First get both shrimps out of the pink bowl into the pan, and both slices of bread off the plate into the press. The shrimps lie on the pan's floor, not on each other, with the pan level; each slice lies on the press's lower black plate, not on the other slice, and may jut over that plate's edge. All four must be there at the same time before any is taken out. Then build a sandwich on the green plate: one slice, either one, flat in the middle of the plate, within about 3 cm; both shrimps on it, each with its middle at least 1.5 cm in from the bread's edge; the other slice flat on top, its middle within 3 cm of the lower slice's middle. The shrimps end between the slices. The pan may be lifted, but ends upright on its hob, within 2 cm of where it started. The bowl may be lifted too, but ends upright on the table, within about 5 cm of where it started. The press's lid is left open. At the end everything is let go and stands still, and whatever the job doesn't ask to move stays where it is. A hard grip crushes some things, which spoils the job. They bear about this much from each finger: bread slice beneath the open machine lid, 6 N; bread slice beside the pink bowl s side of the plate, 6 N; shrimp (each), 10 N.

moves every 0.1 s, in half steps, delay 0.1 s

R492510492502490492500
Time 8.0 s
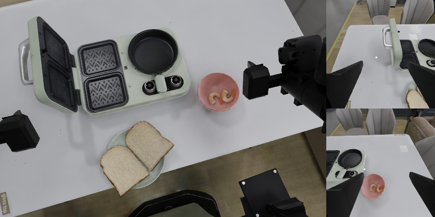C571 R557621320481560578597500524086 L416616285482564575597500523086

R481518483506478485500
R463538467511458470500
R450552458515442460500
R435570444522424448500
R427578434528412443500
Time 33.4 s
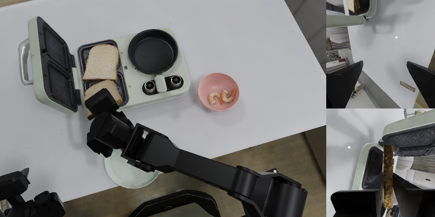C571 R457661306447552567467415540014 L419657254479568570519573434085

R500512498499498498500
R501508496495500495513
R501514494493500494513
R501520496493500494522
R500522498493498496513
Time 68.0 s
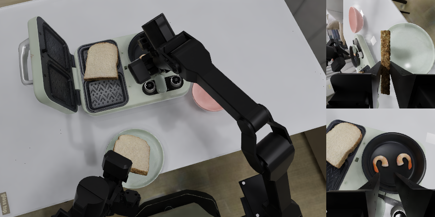C571 R491665346469582548584500554026 L474665266535566566470575441014

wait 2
L504508509
L509516516
L509526516
L507530512
L505530505
L501528502
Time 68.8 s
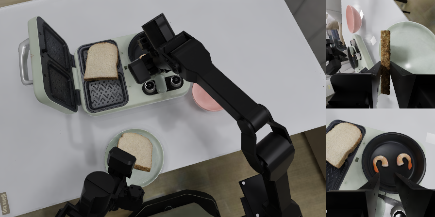C571 R491665346469582548584500554026 L476670269535566567470575441014

L500518498498502501500
L500508498495502503500
L499512496491500504514
L497516493491500504513
L496522493488500506522
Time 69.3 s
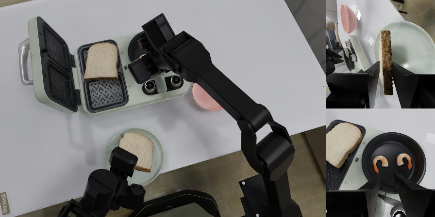C571 R491665346469582548584500554026 L476674269534569564468572439025

L497522495488500506512
L500522500490500506523
L500522502490500506512
L501520504491500504523
L505518505491500504512
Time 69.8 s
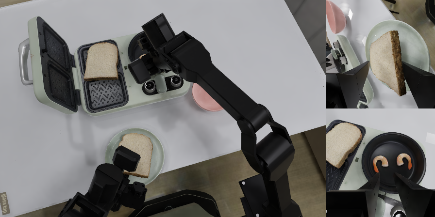C571 R491665346469582548584500554026 L475679268530576557465565433061

L499508496495500503523
L493500484500500500512
L490496479500500500508
L490496481
L484486472
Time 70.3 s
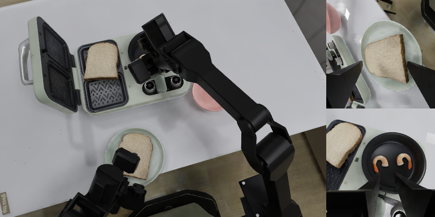C571 R491665346469582548584500554026 L474680265529578555463563431086

L478482460
L481470465
L486460472
L477466484502494499500
L464480494502490499500
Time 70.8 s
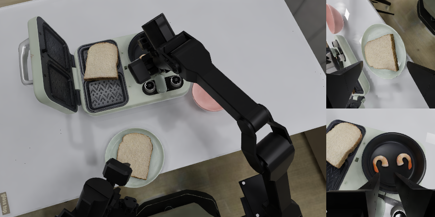C571 R491665346469582548584500554026 L470673258529578555464563431085

L437480496505478497500
L415474493505470497500
L392468489507458497500
L379462490509450498500
L373462489510444500500
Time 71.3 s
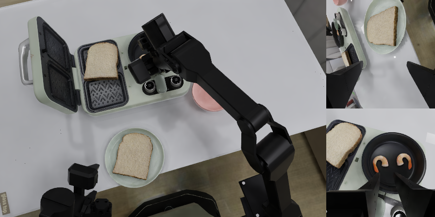C571 R491665346469582548584500554026 L450667257515574565484567427085

L373460489510442500500
L389464491508448500500
L403468492508456500500
L434480493506470501500
L456484496504480501500
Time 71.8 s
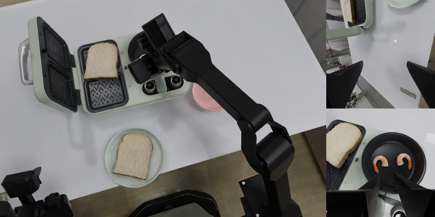C571 R491665346469582548584500554026 L423658255484569571515572432085

L482492498502492500500
L494496499
hold
hold
hold
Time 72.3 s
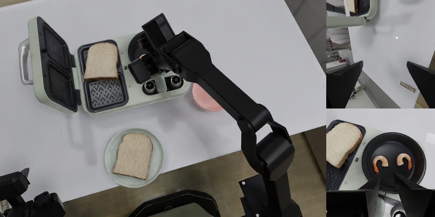C571 R491665346469582548584500554026 L419657254480568570519573435085

hold
R496512507500504502500
R492526517497506503500
R485544527494510507500
R480554534494512509500
R483546529494510507500
R489536520497506503500
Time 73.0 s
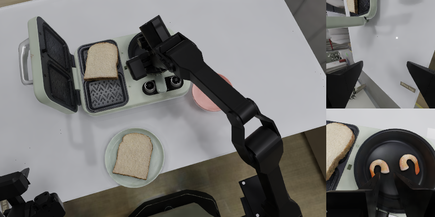C571 R489674352469582548588505547026 L419657254480568570519573435085

R491524514
R492524515
R496516509498502500494
R498508501498500500494
R500510498
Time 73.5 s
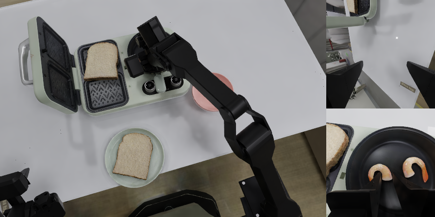C571 R487678355469582549589507545019 L419657254480568570519573435085

R500510498
R500510498498500500496
R500508498
R500506498
R500506498
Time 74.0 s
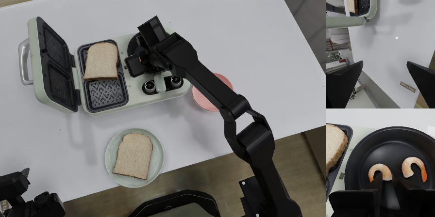C571 R487678355469581549589507545016 L419657254480568570519573435085

R500506498
R499506498
R500506500
R500504500
R499504498
hold
R500506498
R500506498
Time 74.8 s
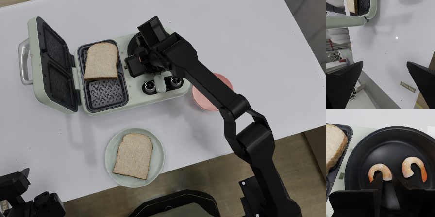C571 R487678355469581549589507545016 L419657254480568570519573435085

R500506498
R500506498
R500504500
R500504500
R500504498
R500506498
R500506498
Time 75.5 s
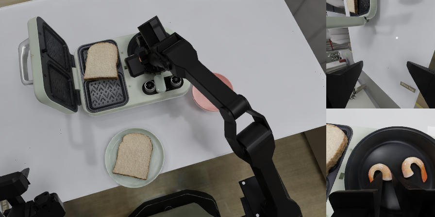C571 R487678355469581549589507545016 L419657254480568570519573435085

R499504498
R500506500
hold
R500504500
R504488493
R509472486
R509440471502496500500
R504408464506494501500
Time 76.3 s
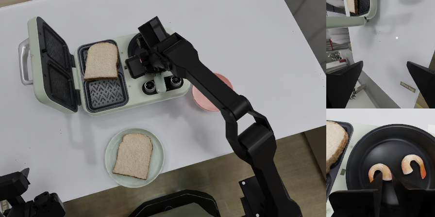C571 R488676353470583547589507545016 L419657254480568571519573435085

R500392449507490504500
R496392439507486504500
R497434423506482501500
R495470408504476499500
R494520392501472496500
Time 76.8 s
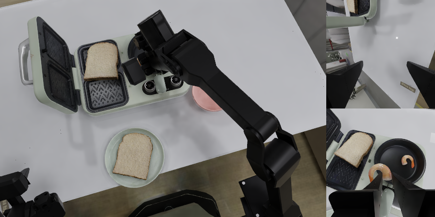C571 R488655338463580547583506555016 L419657254480568570519573435085

R494544386501470496500
R493558379501468496500
R495558382503466497500
R495552382503464497500
R493550381503464497500
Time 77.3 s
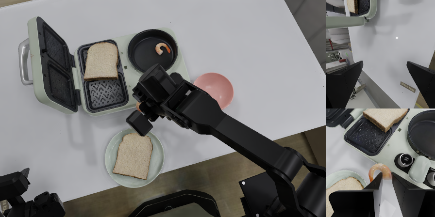C571 R486667308455582535565503576016 L419657254480568570519573435085

R495536390503466497500
R494522400502468499500
R495506431504476501500
R496502454502482500500
R496494481502492500500
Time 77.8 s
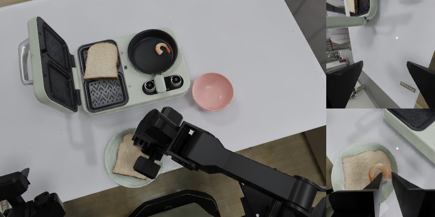C571 R485675284449583524543500591016 L419657254480568570519573435085

R497496493
R500496500
R500492502
R500494502
R498494501
R498496501
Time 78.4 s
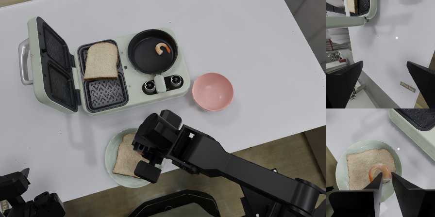C571 R485675282448583522540500592016 L419657254480568570519573435085

R500496502
hold
hold
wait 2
R493514504
R488534507
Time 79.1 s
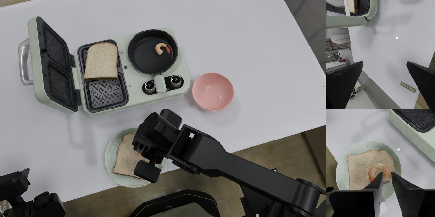C571 R485674283448582523540500592016 L419657254480568570519573435085

R488538507
R491536504
R493530503
R493526503
R496514501
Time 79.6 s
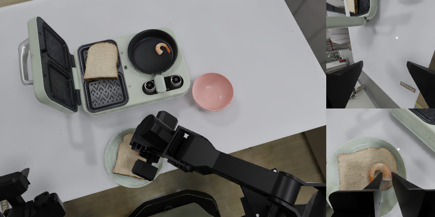C571 R483683284448582523540500592016 L419657254480568570519573435085

R498504500
hold
hold
R500500500500502500509
R500500500500500500509
R500500500500500500505
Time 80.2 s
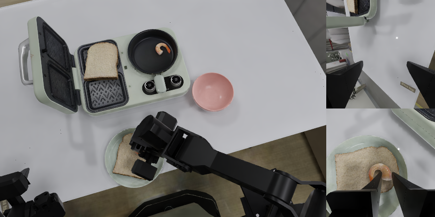C571 R482684284448582523540500591019 L419657254480568570519573435085

hold
hold
hold
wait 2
R509482496
R516464493
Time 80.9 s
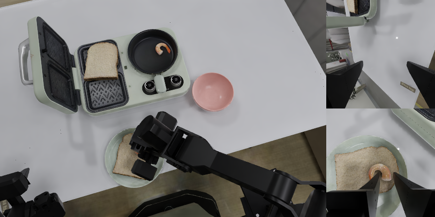C571 R483683284448582523541500591024 L419657254480568570519573435085

R522434521500508500500
R523416551500516500500
R525414588500524502500
R528428611500530502500
R529446630500534502500
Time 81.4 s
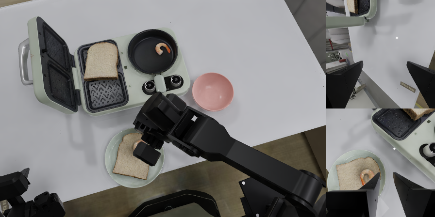C571 R488667296451582529551500586024 L419657254480568570519573435085

R530456636500534500500
R532460637500530500500
R532460637500530502500
R531478632500528502500
R528494626498524501500
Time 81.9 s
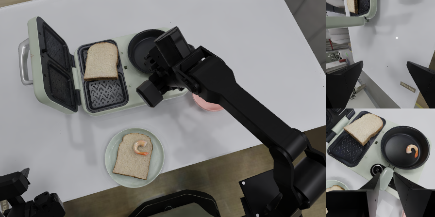C571 R495657328459582541571501570024 L419657254480568570519573435085

R525526606498520500500
R520548589500516500500
R513548560500510500500
R509538539500506500500
R502516517
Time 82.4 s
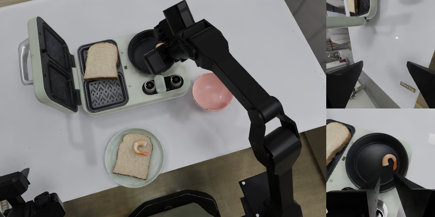C571 R501665353466582546582502557024 L419657254480568570519573435085

R499506504
hold
hold
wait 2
R494512507
R487522513
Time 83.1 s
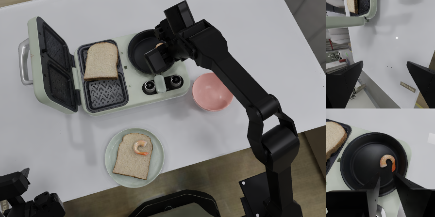C571 R501666354467582546582502557024 L419657254480568570519573435085

R480538522
R475548527
R480542524
R485530519
R491520514
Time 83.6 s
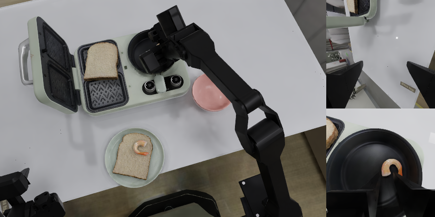C571 R496676359467582546582502557024 L419657254480568570519573435085

R491518512
R496514507
R497508503
R500506500
R500506498
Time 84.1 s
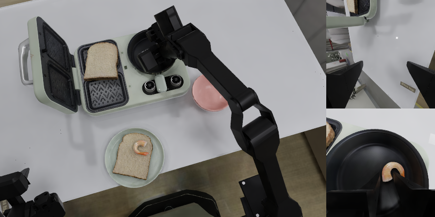C571 R495678361466582547582502557024 L419657254480568570519573435085

R500506498
R502508500
R500506500
R500502498500498500490
R500502498500498500490
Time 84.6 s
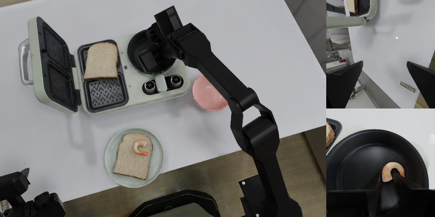C571 R495678362466582547582501557021 L419657254480568570519573435085

R500504498
hold
hold
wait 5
R504484493
R509466486
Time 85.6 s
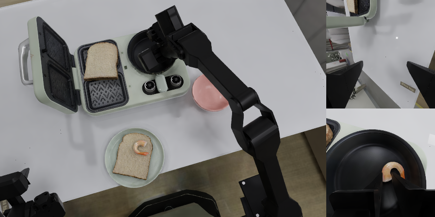C571 R496678362466582547582501557016 L419657254480568570519573435085

R506432466502498500500
R500400455505498503500
R490386436507494504500
R483392424507492504500
R481434407505490503500
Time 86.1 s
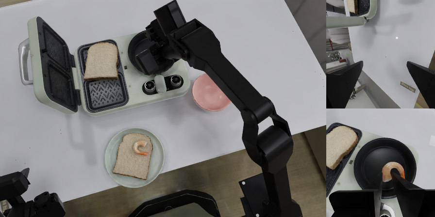C571 R495660350464581546580502560016 L419657254480568570519573435085

R477470394505488503500
R474512381502484500500
R474530375502484500500
R473542370500482500500
R472544372500480500500
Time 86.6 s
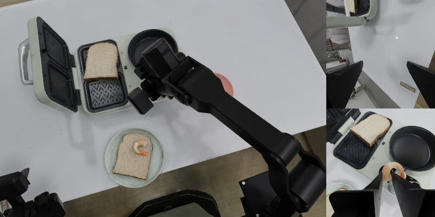C571 R488660320458581541571501570016 L419657254480568570519573435085

R474542375500478498500
R472542372502476499500
R472536372502474500500
R471534370502474500500
R472520383502476500500
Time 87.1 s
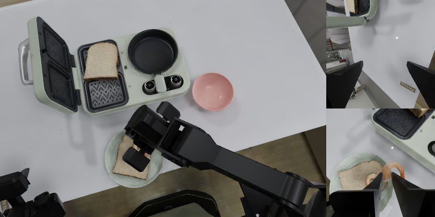C571 R481672287452582531554500584016 L419657254480568570519573435085

R475512394501478502500
R482500426501484502500
R487496450501488502500
R494490482
R497490497
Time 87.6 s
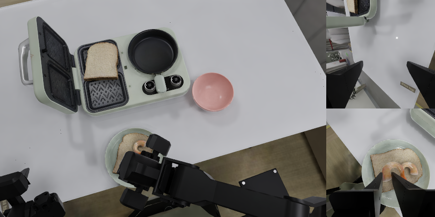C571 R477676266449583523540500592016 L419657254480568570519573435085

R497490503
R498490501
R497490503
R497494503
R498496501
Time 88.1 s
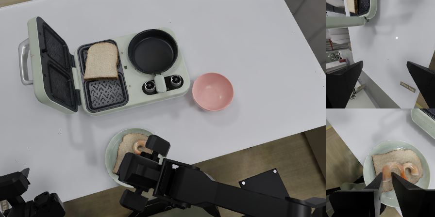C571 R477675265448582523540500592016 L419657254480568570519573435085

hold
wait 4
R493514503
R487530505
R487540505
R489536502
